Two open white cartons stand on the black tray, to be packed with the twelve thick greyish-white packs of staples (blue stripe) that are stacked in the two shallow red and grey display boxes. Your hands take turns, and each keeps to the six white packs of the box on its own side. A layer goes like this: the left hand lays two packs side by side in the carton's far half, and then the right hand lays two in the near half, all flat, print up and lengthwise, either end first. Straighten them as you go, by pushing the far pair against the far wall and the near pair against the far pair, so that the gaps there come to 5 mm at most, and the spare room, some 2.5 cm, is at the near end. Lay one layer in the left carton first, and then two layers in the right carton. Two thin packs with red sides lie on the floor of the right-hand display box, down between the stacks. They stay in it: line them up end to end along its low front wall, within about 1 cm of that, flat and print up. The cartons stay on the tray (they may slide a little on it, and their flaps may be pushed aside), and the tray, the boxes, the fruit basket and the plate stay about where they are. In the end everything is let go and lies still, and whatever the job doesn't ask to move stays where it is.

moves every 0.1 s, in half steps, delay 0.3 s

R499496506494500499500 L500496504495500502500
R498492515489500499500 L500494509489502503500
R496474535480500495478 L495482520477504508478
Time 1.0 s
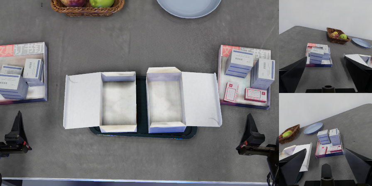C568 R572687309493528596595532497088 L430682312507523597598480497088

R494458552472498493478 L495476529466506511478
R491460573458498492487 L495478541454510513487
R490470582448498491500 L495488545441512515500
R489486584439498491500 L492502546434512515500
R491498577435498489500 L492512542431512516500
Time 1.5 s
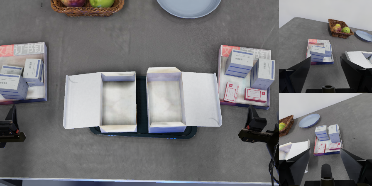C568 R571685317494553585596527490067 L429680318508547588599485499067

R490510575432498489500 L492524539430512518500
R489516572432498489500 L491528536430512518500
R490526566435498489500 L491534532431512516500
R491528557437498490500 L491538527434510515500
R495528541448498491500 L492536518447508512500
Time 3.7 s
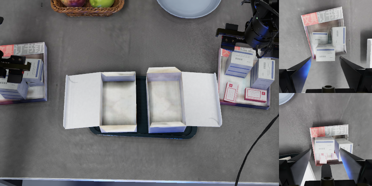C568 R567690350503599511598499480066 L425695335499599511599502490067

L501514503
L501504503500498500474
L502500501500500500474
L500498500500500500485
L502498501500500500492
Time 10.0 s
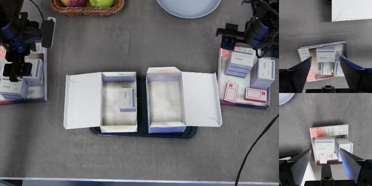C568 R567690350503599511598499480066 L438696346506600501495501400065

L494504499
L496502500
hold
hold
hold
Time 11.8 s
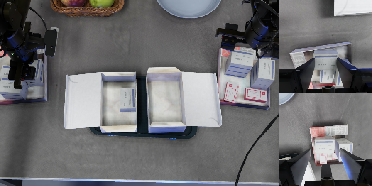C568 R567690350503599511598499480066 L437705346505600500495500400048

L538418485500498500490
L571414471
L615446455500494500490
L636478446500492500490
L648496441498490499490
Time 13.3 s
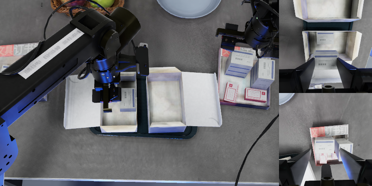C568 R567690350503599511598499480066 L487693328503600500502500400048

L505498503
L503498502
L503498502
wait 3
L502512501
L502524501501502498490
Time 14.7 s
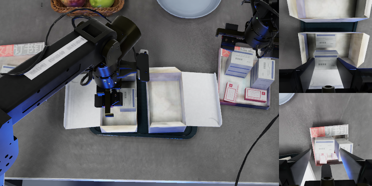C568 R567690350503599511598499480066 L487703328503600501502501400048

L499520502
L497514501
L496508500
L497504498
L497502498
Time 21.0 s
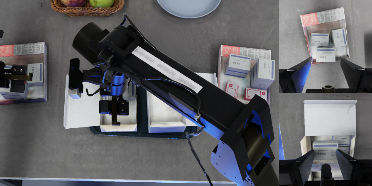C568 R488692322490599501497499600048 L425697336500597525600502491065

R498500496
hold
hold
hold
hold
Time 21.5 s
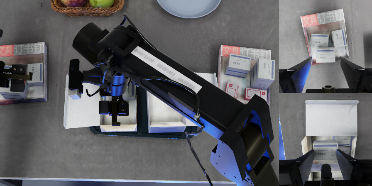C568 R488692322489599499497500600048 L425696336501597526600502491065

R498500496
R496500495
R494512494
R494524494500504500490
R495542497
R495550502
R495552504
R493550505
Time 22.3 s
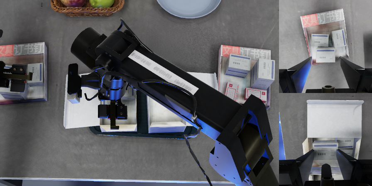C568 R487696320490599498497501600048 L425697336501597526600502491065

R493542508
R492532509
R495518509
R499510506
R500504504500502500514
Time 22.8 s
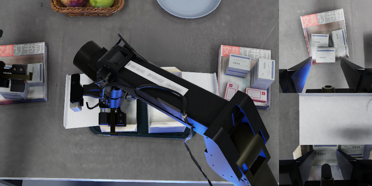C568 R486707320490599499497501600048 L425697336501597526600502491065

R500504504500502500507
R501474503
R502444504
R513418505
R523404504
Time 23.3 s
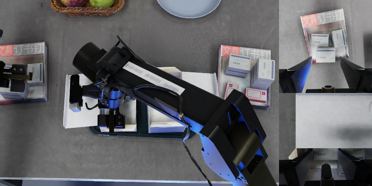C568 R486707320489599499497501600055 L425697336501597526600502491065

R552434509499504497511
R575470513500504496511
R608494524498506495507
R625498534502506497500
R642494541504506498500
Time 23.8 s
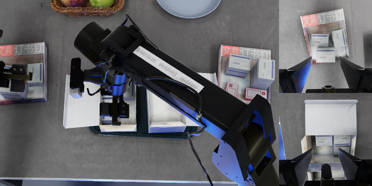C568 R493692322490599499499501600064 L425697336501597526600502491065

R649494541504506498500
R652494540502506497500
R653494538502506497500
R653496538502504497500
R654496537500504496500
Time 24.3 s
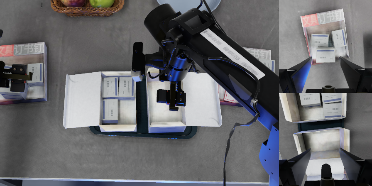C568 R527691331493600499508502600065 L425697336501597526600502491065

R650496532500504496500
R647496528500504496500
R625496527500502496500
R605500522498500495500
R569500512
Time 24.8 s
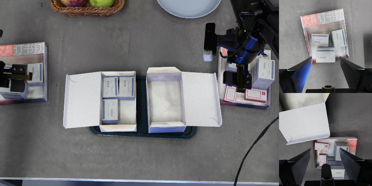C568 R563690340495600500515500599065 L425697336501597526600502491065

R550500505498500496500
R523498499
R511500497
R503500495
R502500497
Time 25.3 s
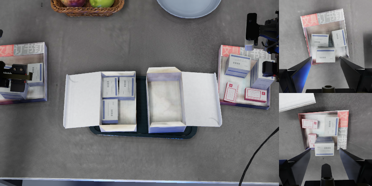C568 R580690344497600501517500599065 L425697336501597526600502491065

R502500497
R502500497
R502500497
hold
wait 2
R502520497
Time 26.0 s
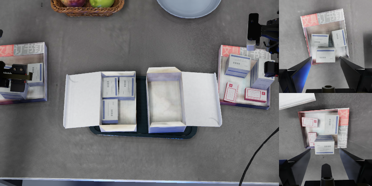C568 R580691344497600499517501599065 L425697336501597526600502491065

R503540495
R503542499
R502532505
R501518507
R500510504
R501502503502498501475
R502498501502498501475
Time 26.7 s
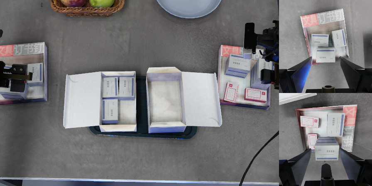C568 R580698343497600499516501599065 L425697336501597526600502491065

R502498501502500501485
R499500502500500500493
R497470501502500501493
R497440501502500501493
R478442494
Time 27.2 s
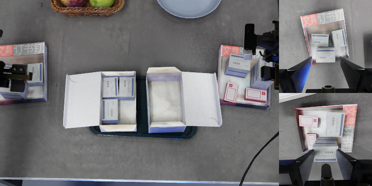C568 R581698343497600499516501599048 L425697336501597526600502491065

R458456485499498502490
R420480475497496501490
R397490471500496500490
R368494464502496501490
R356496462502496501490
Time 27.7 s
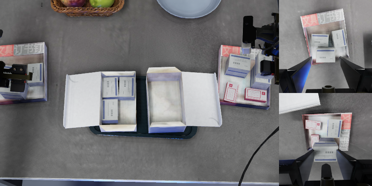C568 R573689341497600499513501599048 L425697336501597526600502491065

R349496463503496502490
R350498461502496501490
R349496463502498501490
R349498463502498501490
R354500461500498500490
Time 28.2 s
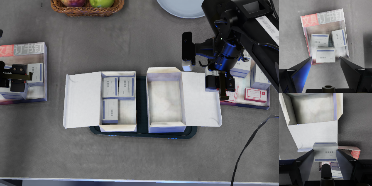C568 R539688332497600499504502600048 L425697336501597526600502491065

R359500461501498498490
R383506468501498498490
R405512474
R442514485500502500490
R465514494
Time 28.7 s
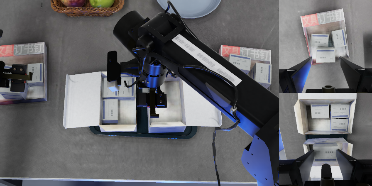C568 R503689322497600499497501600048 L425697336501597526600502491065

R483508497
R491502500
R496500502
R498500503
R498500503
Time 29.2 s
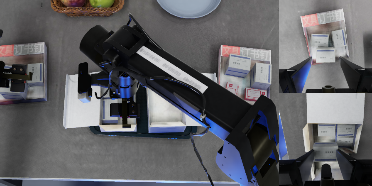C568 R495692320498600498497502600048 L425697336501597526600502491065

R498500503
hold
hold
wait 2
R496510502
R494522503
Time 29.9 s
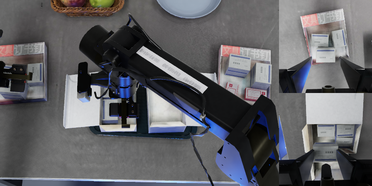C568 R495692320498600499498501600048 L425697336501597526600502491065

R496542502
R502556501
R502558501
R498552503
R497540505
R498532508
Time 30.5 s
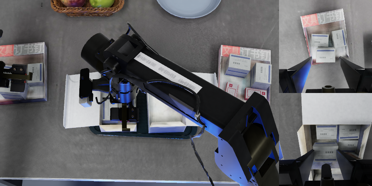C568 R495701320498600499498501600048 L425697336501597526600502491065

R499520506
R498512503
R499506502
hold
hold
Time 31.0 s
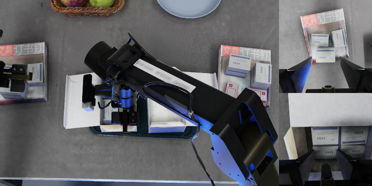C568 R495707321498600499499501600048 L425697336501597526600502491065

hold
hold
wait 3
R500500500500500500514
R500500500500500500507
R500482500 L499520502
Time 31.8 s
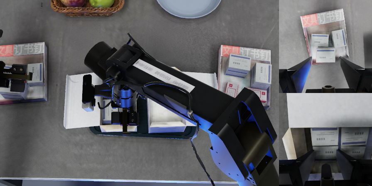C568 R495708321498600499498501600048 L425697336501597526600502491065

R500466500 L501542503
R498468495498500499500 L501546503
R497476489494500499500 L500536504
R490486473485500498460 L500520504
R483494461476500498460 L499512502
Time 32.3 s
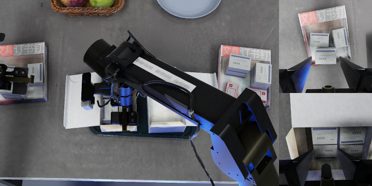C568 R495704321498600499498501600055 L425703336501597525600502491065

R484500452471500498460 L499504502499500502475
R485498453471500498478 L500500500499500502475
R489506466480500498494 L500500500499500502485
R495516476488500498500 L500500500499500502493
R497518489494502499500 L500500500499500502493
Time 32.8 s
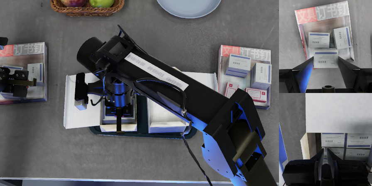C568 R492703315499599484497516599000 L425705336501597526600502491048

R498518496 L500500500499500502493
R498510503
R499504511
R499500513
R500498509
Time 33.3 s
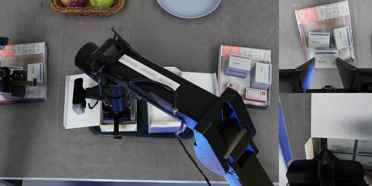C568 R491707313500598479498521598000 L425705336500597526600502491048

R500498504
hold
hold
hold
hold
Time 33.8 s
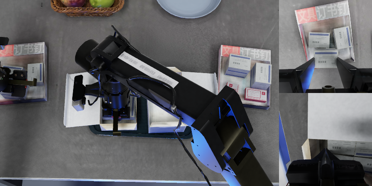C568 R491707315499598479498521598000 L425705336500597525600502491048

hold
R501470498 L500470500
R502440497 L500440500
R512418500501506498500 L509418500501504498490
R523408499501512498500 L516414495501506498490
R553438516502532497540 L543448490498518499490
R576472527505550496540 L566480489497528498490
R608494550508574493540 L601498488497542498490
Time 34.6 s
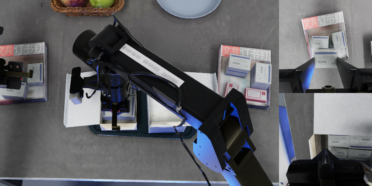C568 R492695316499598480500520598000 L426691337500596527599503490048

R620496564514588496536 L624498492499552497490
R630494571518598496523 L647498492501562498490
R635496574518602496510 L656500489501566498490
R635496574517602494500 L661500488499568497490
R638494573517602494500 L661500488499570497490
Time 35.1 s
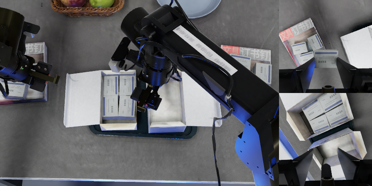C568 R518691326495599488554513583064 L451689335509597524590503457048

R637494571517600494500 L659500487498570499490
R638496569516600495500 L657500486498570499490
R618504560515586494500 L656502485498568499490
R598512551512574495500 L654502484497568498490
R562522533508550498500 L633506484497560498490
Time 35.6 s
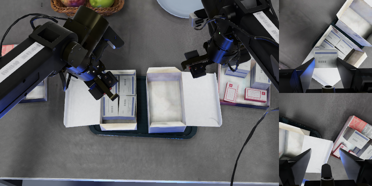C568 R552692342497600504598502519065 L490689333520597516554503416048

R540526523505534498500 L614510482496554500490
R518514513505516498500 L580514485496540502490
R505506507504508498500 L559520485495532502490
L529516489496518500490
L512512491496510500490
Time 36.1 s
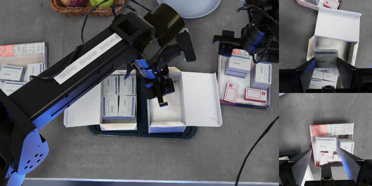C568 R567696349502600509598500482065 L521690331525597506512503401048

L503504495
L503504495
L503504495
L503504495
L502502497
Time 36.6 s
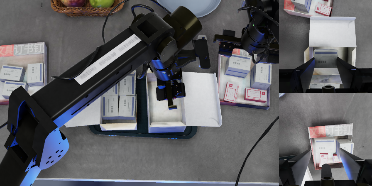C568 R567696350503599510598499481065 L524692330525597503505502400048

hold
hold
hold
hold
L501512498
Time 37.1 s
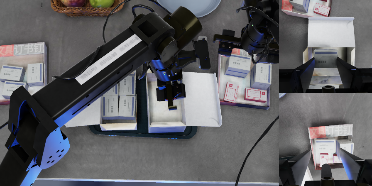C568 R566696350503599510598499481065 L524692329525597501504500400048

L500524496
L499542497
L504546500
L507546504505500496490
L510544503505500496490
L510532503
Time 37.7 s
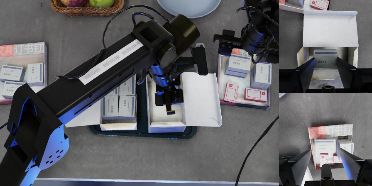C568 R566696350503599510598499481065 L524701328524597500504499400048

L511524504
L507514504
L502512501
L500506500500500500514
L500502500500500500507
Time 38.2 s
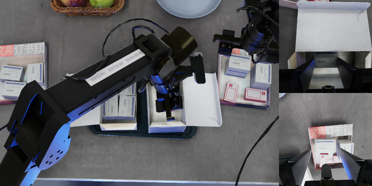C568 R566696350503599510598499481065 L525708328526597501503501400048

L500472500
L500444500
L490420501
L477410501
L443436507500500504511
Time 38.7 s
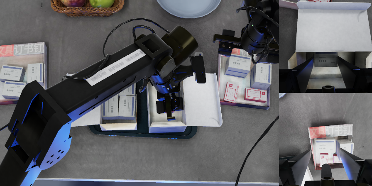C568 R566696350503599510598499481065 L525704329526597502503501400055

L417472513499498506511
L381496522499496511507
L361500529499498511500
L349494536502498508500
L344496536504498509500
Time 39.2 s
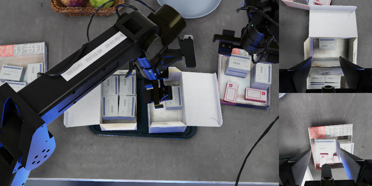C568 R566696350503599510598499481065 L511693331523597500505499400065

L342496535503500511500
L343496533502500513500
L340498531502500513500
L340498527499502513500
L355506524500502512500
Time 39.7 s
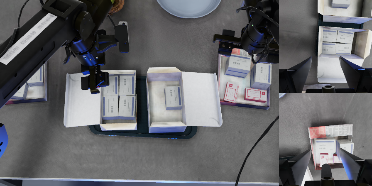C568 R566696350503599510598499481065 L475693340517599501509500400065

L372514519499502511500
L408530512500502509500
L432546507499502506500
L465548501
L483540502
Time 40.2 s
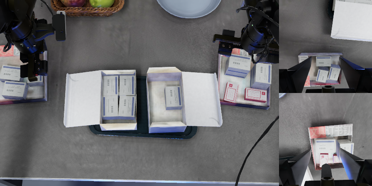C568 R566696350503599510598499481065 L443695346510600502510501401065

L495522502
L497510498
L498502496
L496502495
L496500495
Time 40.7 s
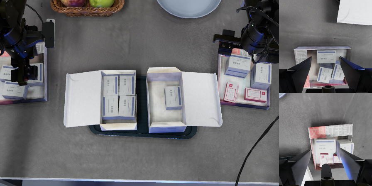C568 R566696350503599510598499481065 L439703347509600501509501400065

L496500495
L497500498
L497500498
hold
hold
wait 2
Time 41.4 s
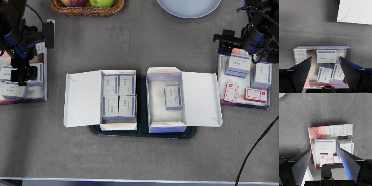C568 R566696350503599510598499481065 L439703347508600501509500400065

L501520498
L500542496
L500544500
L502536505
L501522507
L502514505
L500504504502500501475
L501500503502500501475
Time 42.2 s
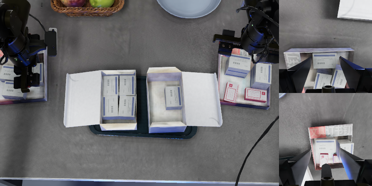C568 R566696350503599510598499481065 L438710345508600500509500400065

L501500503500500500485
L501500503500500500493
L502476501500500500493
L503452502500500500493
L522416498
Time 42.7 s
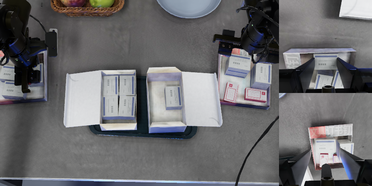C568 R566696350503599510598499481065 L438711346508600501509500400048

L542394491
L581410479
L606438471498502499490
L634474463
L647490464500500500490
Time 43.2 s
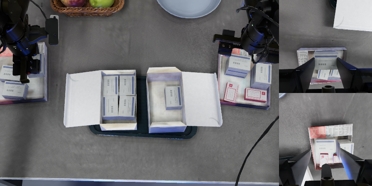C568 R566696350503599510598499481065 L445693345508600502508501400048

L656498464
L657500467500498500490
L654500468
L651500464500498500490
L639506466
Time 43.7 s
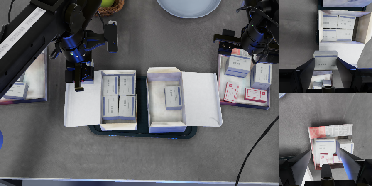C568 R566696350503599510598499481065 L481690337507600501504501400048

L625510470499498502490
L590516480
L562518484
L529512493
L513506498
